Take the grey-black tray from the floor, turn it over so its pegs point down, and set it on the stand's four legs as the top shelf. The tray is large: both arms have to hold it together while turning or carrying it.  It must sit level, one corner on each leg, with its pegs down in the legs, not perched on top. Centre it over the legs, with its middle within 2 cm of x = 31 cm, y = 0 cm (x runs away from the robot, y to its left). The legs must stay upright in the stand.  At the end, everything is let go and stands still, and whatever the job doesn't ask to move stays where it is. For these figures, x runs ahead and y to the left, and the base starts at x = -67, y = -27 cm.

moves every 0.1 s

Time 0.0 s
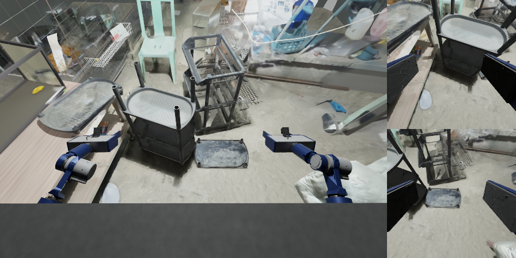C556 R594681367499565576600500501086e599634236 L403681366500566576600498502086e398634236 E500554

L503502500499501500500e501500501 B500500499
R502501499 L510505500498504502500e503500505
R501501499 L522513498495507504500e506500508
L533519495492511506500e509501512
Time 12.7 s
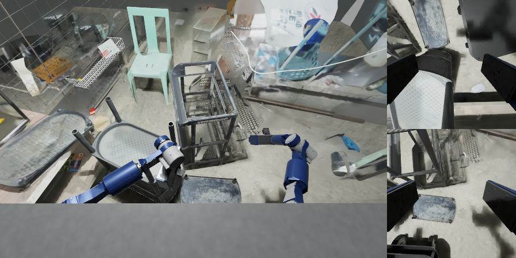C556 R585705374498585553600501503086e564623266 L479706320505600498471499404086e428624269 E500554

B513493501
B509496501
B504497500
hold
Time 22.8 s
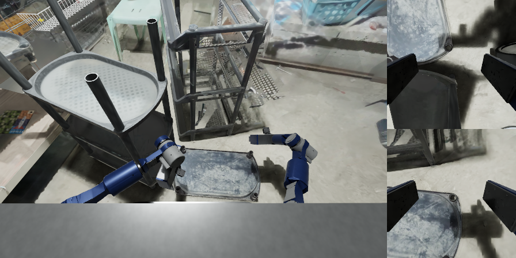C556 R585705374498585553600500503086e564623266 L480705320505600498470499404086e428624269 E500554

R500517500e500517499 L500517500e499518499
R500517500e500517500 L500517500e499518499
R500518500e500517500 L500518500e499518499
R500518500e500517500 L500518500e499518499
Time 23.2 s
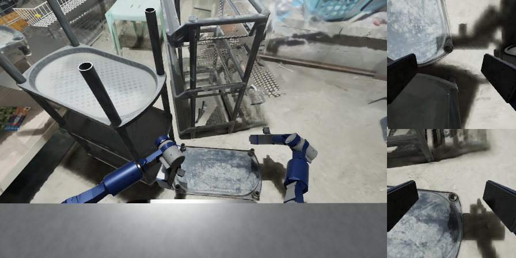C556 R586705374498585553600500503086e564623266 L480705320505600498470499404086e428624269 E500554

R500517500e500517499 L500517500e499518499
R500517500e500517499 L500517500e499517499
R500518500e500517499 L500517500e499517499
R500518500e500517499 L500517500e499518499
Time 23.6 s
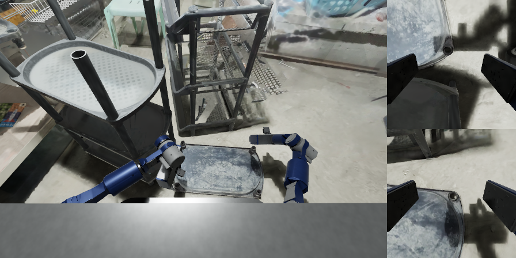C556 R586705374498585553600500503086e564623266 L480705320505600498470499404086e428624269 E500554

R500517500e500517499 L500518500e499518499
R500517500e500517499 L500518500e499517499
R500518500e500517499 L500517500e499517499
R500518500e500517499 L499517500e499518499
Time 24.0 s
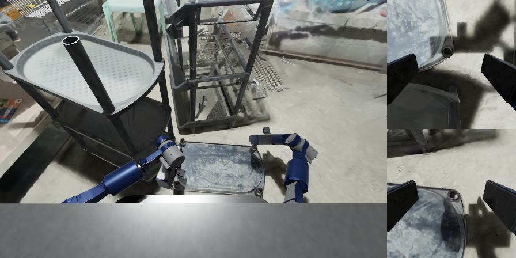C556 R585705374498585553600500503086e564622266 L480705320505600498470499404086e428623269 E500554

R500511500e500511499 L500512500e499512499
R500505500e500505499 L500506500e499506499
R500503500e499503500 L500502500e499504499
R500503500e499504500 L500502500e499505499
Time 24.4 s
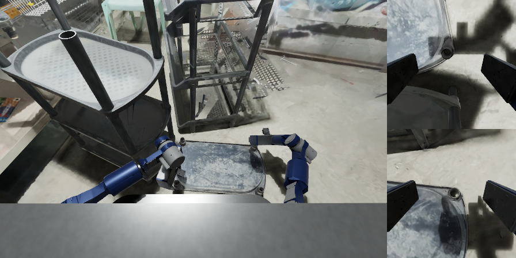C556 R585706374498585553600501503086e564623266 L480706320505600498470499404086e428624269 E500554

R500502500e499505499 L500503500e499506499
R501503500e500504499 L500504500e499504499
R500503500e500503500 L500503500e499503499
R500503500e499503500 L500502500e499504499
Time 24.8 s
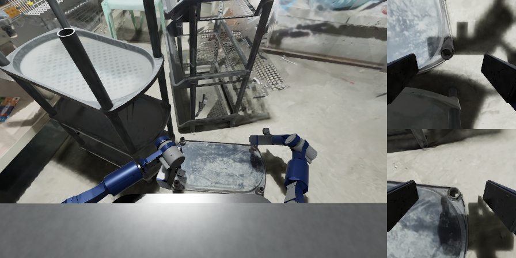C556 R585706374498585553600501503086e564623266 L480706320505600498470499404086e428624269 E500554

R500502500e499504500 L500502500e499505499
R500502500e498505499 L500503500e499506499
R500504500e499504500 L500504500e499505499
R500503500e500503500 L500503500e499504499
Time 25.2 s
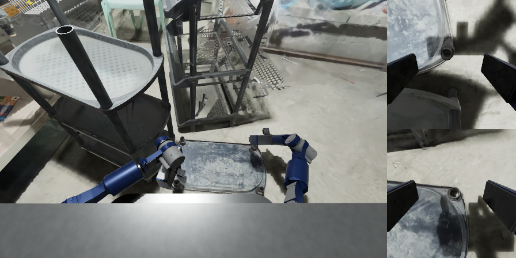C556 R585706374498585553600501503086e564623266 L480706320505600498470499404086e428624269 E500554

R500502500e499504499 L500502500e499505500
R500502500e499505499 L500502500e498506500
R500503500e500504500 L500504500e499504499
R501503500e500503500 L500503500e499504499
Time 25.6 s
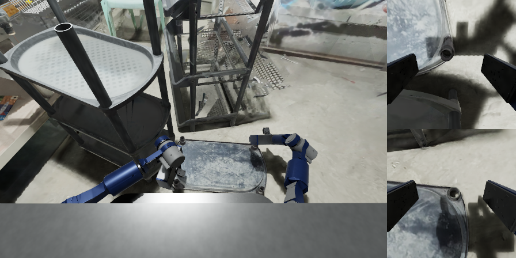C556 R585706374498585553600501503086e564623266 L480706320505600498470499404086e428624269 E500554

R500503500e499504500 L500502500e499505499
R500503500e498505500 L500502500e499506499
R500503500e500503500 L500503500e499504499
Re500501499 Le499502499
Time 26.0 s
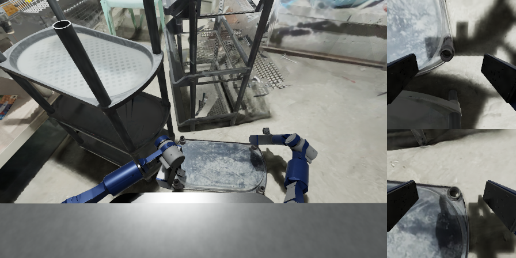C556 R585705374498585553600501503086e564623266 L480706320505600498470499404086e428624269 E500554

Re499501499 Le499502499
Re499501500 Le499502499
Re500501499 Le499502499
Re500501499 Le499502499
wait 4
R503512502498499500465 L501513504500502500465
R505524505495498500465 L502524509500503499465
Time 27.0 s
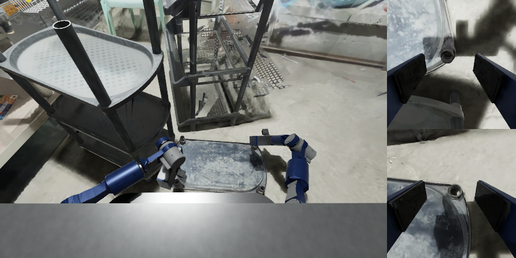C556 R585710374497586550600501505059e566623268 L480710321505600498469499405059e429623270 E500554

R504526505497499500488 L501526507500502499489
R503524505499499500500 L501526503
R501521503 L501522501
R502517503 L501518501
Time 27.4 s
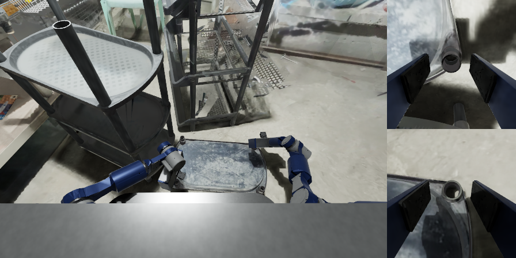C556 R586719375496587548600501505052e573622274 L480719323506600498467500405053e430621273 E500554

R501513503 L501514501
R501511501 L500511500
R501505501 L500506500
hold
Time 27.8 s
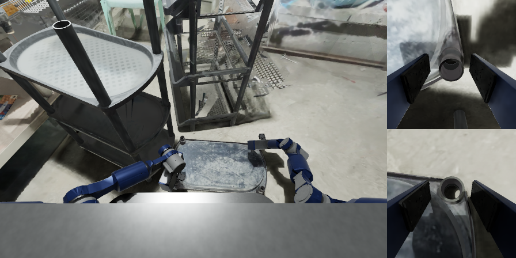C556 R587723376496588548600501506052e576621276 L480724323506600498467500405053e432620274 E500554

hold
hold
R500500500500500500460 L501500500500500500460
R500500500500500500460 L500500500500500500460
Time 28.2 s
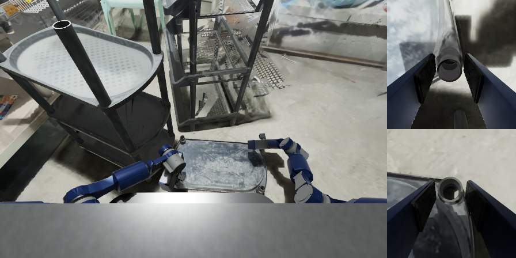C556 R587723376497587549600501505038e576621276 L480724323505600497467499406037e432619274 E500554

R500501500500500500462 L500500500501500500463
R500501500500500500462 L500500500500500501463
R500500500500500500462 L500500500500499500463
hold
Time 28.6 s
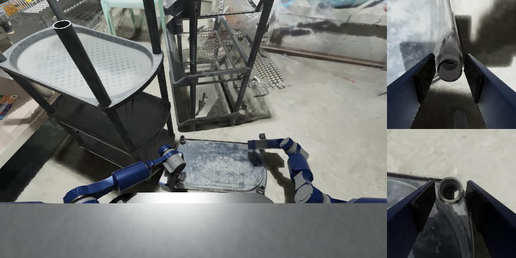C556 R587723376497587549600501506039e576621276 L480724322506600498467500406038e432620274 E500554

hold
hold
hold
R502495499 L503496499
R505490498 L506491497
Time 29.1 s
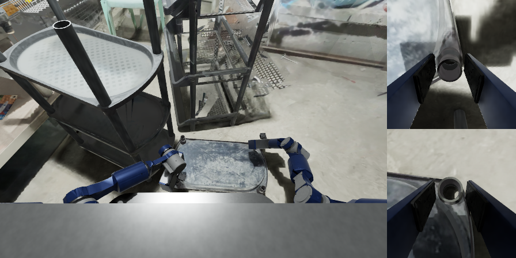C556 R588721376497587549600501506039e575622275 L481723322506600498467500406038e432620273 E500554

R508489495 L509489494
R510489494 L511488492
R511490493 L512489491
R512490493 L513490491
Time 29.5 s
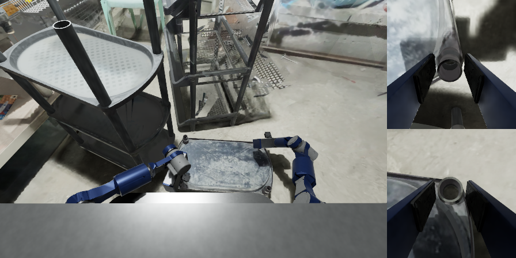C556 R592716374496587549600500506039e574623272 L485717319505600498468500405038e433621271 E500554

R511493494500499500490 L512493492500499500490
R509496494 L511495492
R505498497 L506498495
L502500499
